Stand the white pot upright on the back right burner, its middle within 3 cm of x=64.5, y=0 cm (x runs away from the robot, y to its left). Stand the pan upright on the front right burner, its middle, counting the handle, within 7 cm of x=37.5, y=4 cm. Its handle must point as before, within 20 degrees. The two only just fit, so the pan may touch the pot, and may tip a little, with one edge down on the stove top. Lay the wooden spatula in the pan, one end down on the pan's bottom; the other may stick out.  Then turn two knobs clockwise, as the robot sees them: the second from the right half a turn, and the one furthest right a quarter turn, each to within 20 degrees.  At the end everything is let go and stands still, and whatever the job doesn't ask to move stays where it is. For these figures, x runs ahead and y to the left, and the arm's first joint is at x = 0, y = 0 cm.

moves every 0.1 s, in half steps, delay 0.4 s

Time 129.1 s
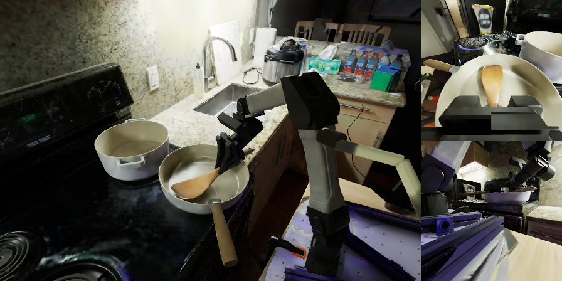C534 R508635403427546449443501582016

R422388467496492526490
R401394472507486533490
R398406482515486536490
R412424508526492534490
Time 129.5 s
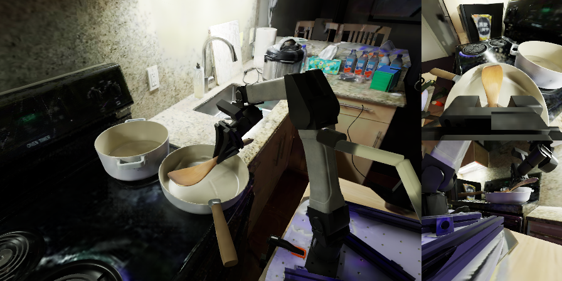C534 R506624405426543448444503583016

R423438530532496533490
R434448549538500530490
R441448562544502528490
R448454571547504525490
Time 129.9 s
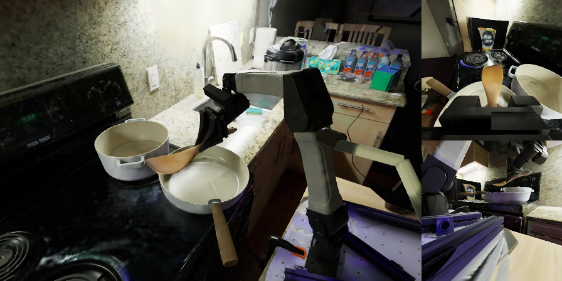C534 R491610401425536444437489577016

R449462574552506521490
R453468578552508517490
R456472585552512515490
R459466591555516514490
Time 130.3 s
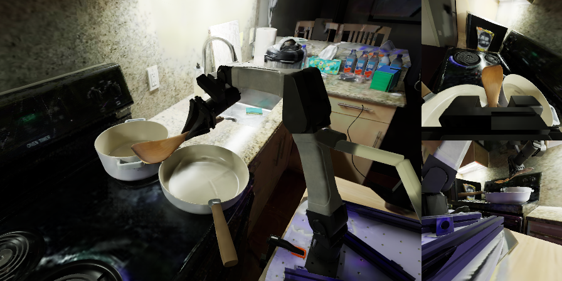C534 R482603407421535449439466572016

R460464595555518514490
R460462595555522512490
R460458597553524513490
R462456598553526513490
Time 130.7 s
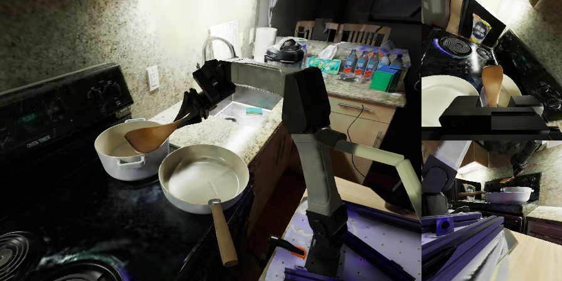C534 R475599417417539461445444562016

R464452598553530513490
R466448596551532513490
R467444592550534515490
R468446586548536515490
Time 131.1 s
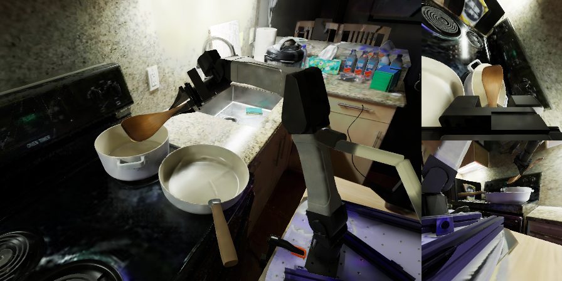C534 R470594429412542478453428550016

R468446584546538517490
R469452574542542516490
R472462569540544518490
R472474555536546517490
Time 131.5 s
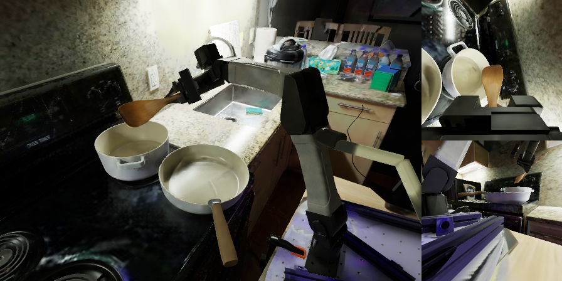C534 R466588441409540499462415537016

R472482544534548517490
R467492522530552518490
R465500503527554520490
R479502503520542517490
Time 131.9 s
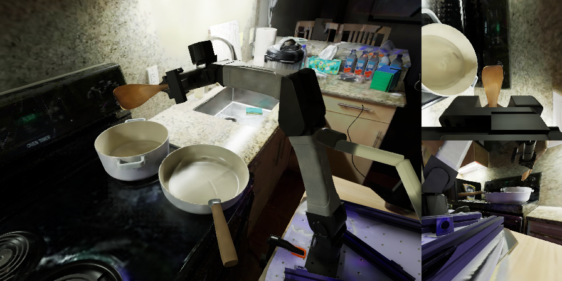C534 R460581449408532523473406522016

R490504501514536514490
R500502502510530514490
R509504505509530511490
R506510499507524509490
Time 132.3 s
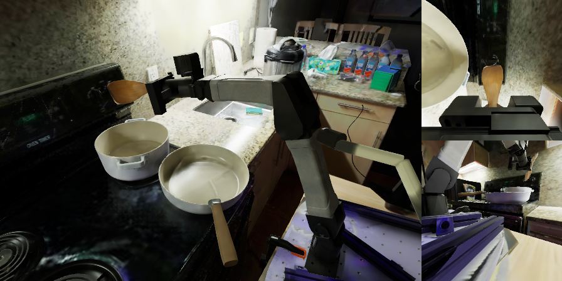C534 R453582448413523544481403513016

R501512492505520509490
R497514490503516508490
R499516494501514506490
R501518496501514506490
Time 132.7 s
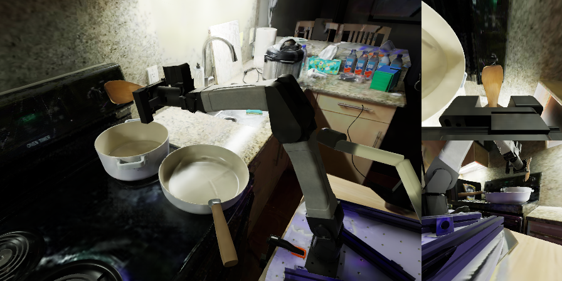C534 R450583447418517555486402510016

R501520496501512506490
R501520496501512504490
R502518498499508504490
R504514503499506504490
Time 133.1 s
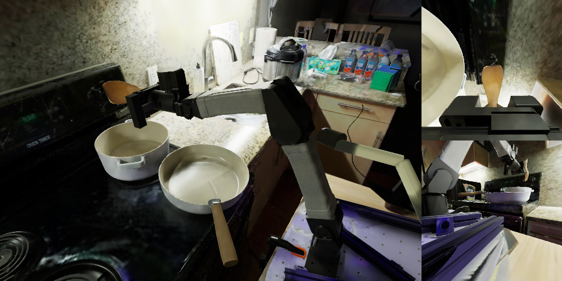C534 R449583444421515560488401508016

R505512505499506504490
R507510505499504504490
R505512505
R504512503
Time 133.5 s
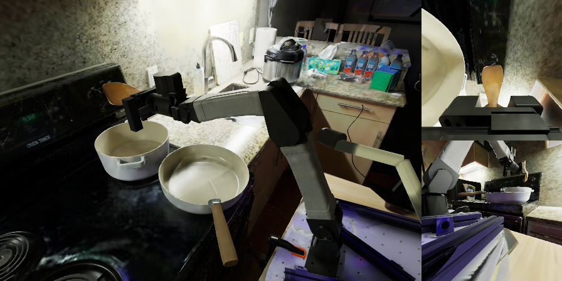C534 R448585443423514562489401508016

R503506505
hold
hold
hold
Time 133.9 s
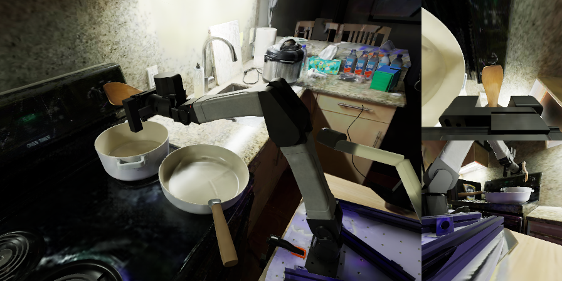C534 R448585443424513563490401508016

hold
hold
hold
R490504511503500496490
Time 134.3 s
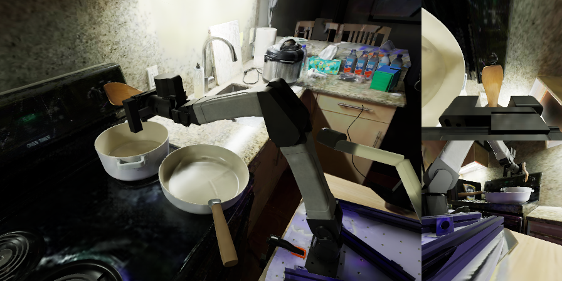C534 R448586443424512564491401508016

R483508524503498494490
R476506527505498495490
R478494527505498497490
R485480520506498497490
R484472516506496499490
R482474512504496499490
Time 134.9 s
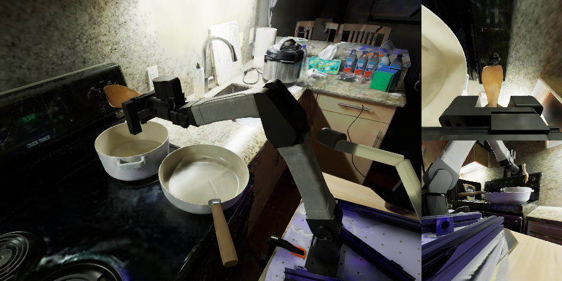C534 R447589444424514564490401509016

R481480509
R481488503
R482492496
R484492488
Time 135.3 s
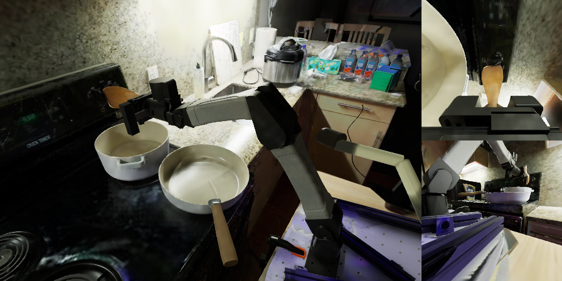C534 R444590448425513564489401507016

R486488486
R483484479
R481480475
R481480475
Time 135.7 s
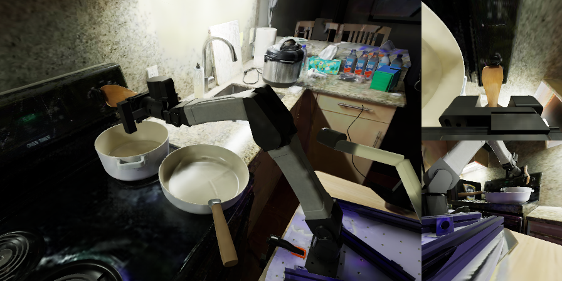C534 R442590449424513564489401507016

R485482478
R488480482
R485482480
R483480475
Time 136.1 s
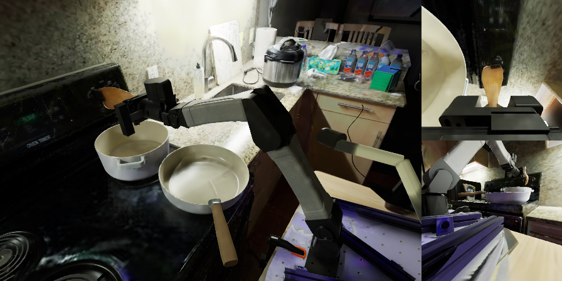C534 R441590446424514564488401507016

R481482475
R481482477
R481482479502494500490
R482482481502492500490
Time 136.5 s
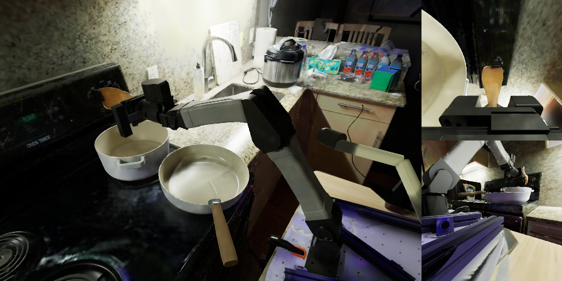C534 R440590445425514565488401507016

R482482481502492500490
R480482481502492500490
R482482481502492500490
R482482481502492500490
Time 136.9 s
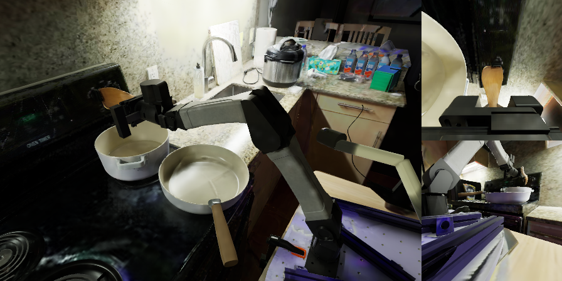C534 R440590444426514566488401507016

R484486484502492500490
R489490490502494500490
R489492490502494500490
R489492490502494502490
R489492490502494502490
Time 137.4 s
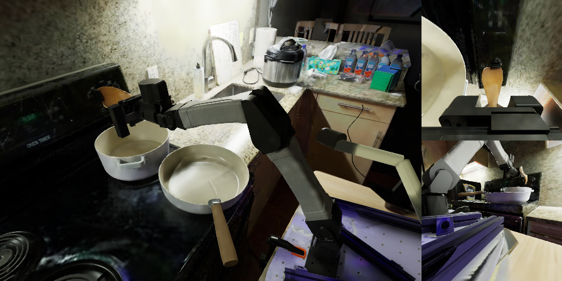C534 R439589443426514566488401507016

R489494490502494502490
R491494491502494502490
R491494491502494502490
R491494493
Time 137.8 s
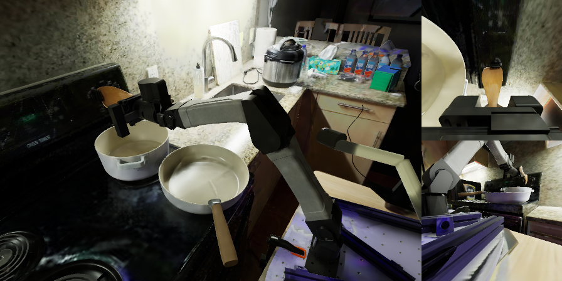C534 R439589443426514566487401507016

R491494493
R491494493
R491494493
R491494493
R491494493
R493494493
R493494493
R493496493
R493496493
R493496493
R493498493
R493502493
R493502493
R495502493
R494504497489498507490
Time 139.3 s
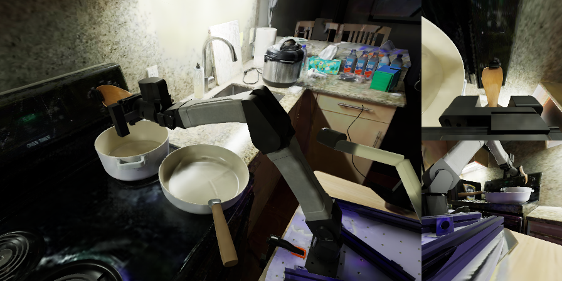C534 R439588443426513566488401506016

R496506501482498512490
R494506499475500519490
R496508499471500520490
R496516497467502522490
R496520497464502523490
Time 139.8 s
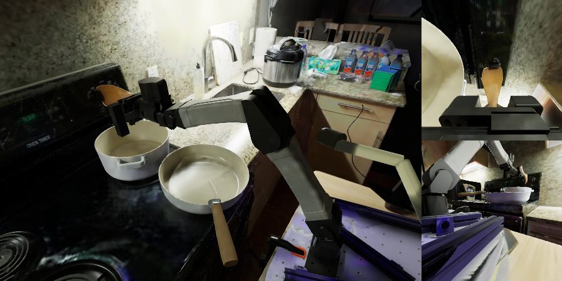C534 R439588443426512566489401507016

R495520495462502523490
R495520495462502525490
R495514495471502518490
R495512495480500513490
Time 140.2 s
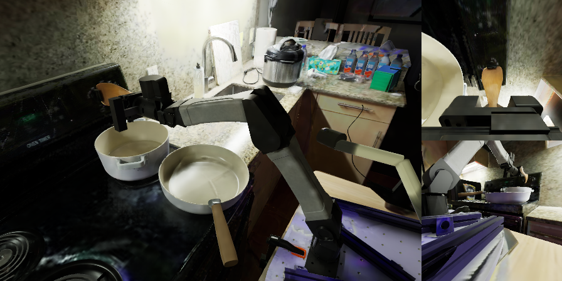C534 R439588444425512565498401516016

R495508495487500508490
R495506495489500507490
R494504497491500505490
R494504497491500505490
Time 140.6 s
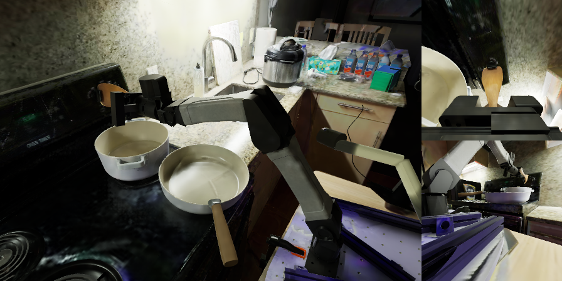C534 R439590444425513565507404528016

R494504497492500503490
R496504497492500503490
R494508497484500510490
R494514497475502517490
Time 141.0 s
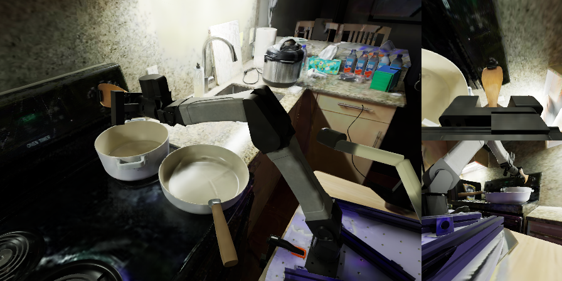C534 R439590444425514565509405530016

R493516495468502524490
R493516493464502527490
R493516493462502527490
R493516493462502529490
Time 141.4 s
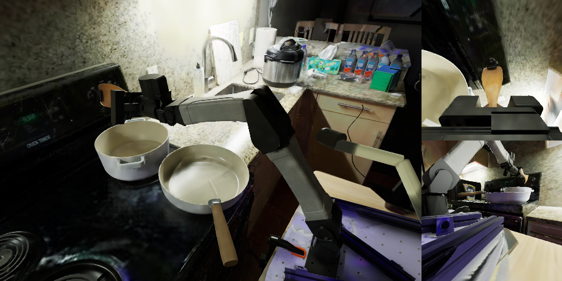C534 R439590444425514565510406532016

R491514491462502529490
R491512491462504529490
R493508491471502522490
R495502493479502517490
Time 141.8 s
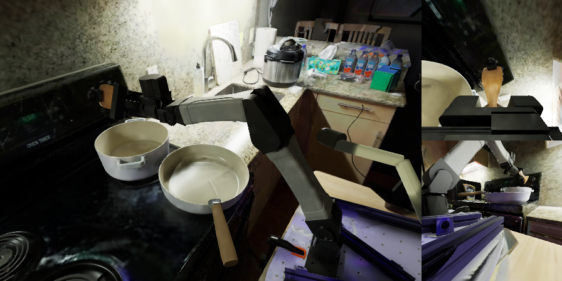C534 R439593443425515564520412544016

R495498495486502510490
R496496497491500509490
R496494497493500507490
R496494497495500507490
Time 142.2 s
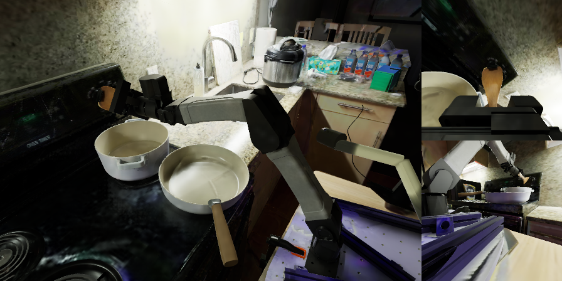C534 R438595442424516563530422555016

R496494499495500505490
R496494499495500505490
R496498497484502512490
R495500493473502516490
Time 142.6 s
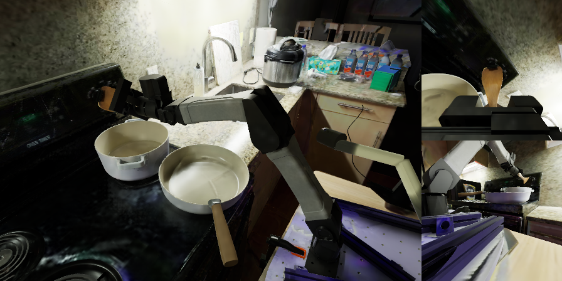C534 R438595442424516563531424557016

R495500491465504519490
R493500489461504521490
R493496489460506523490
R495496489460506525490
R495492491460508525490
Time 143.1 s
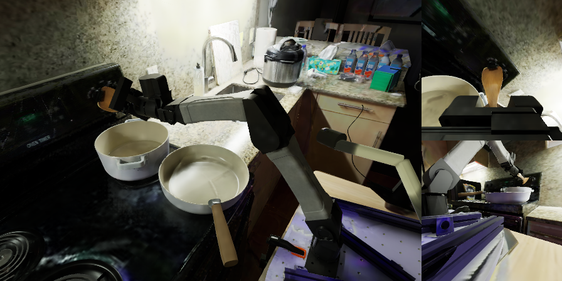C534 R438596441424517563534428561016

R497486494460510525490
R498482500471510520490
R501482506482510516490
R504482513490510513490
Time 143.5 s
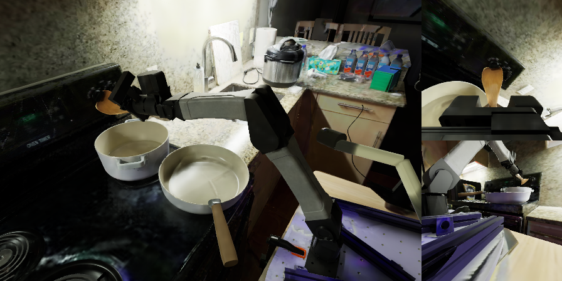C534 R437597439423523560539442572016

R506480517496510512490
R507480519499510510490
R507480521501510510490
R507480521501510508490
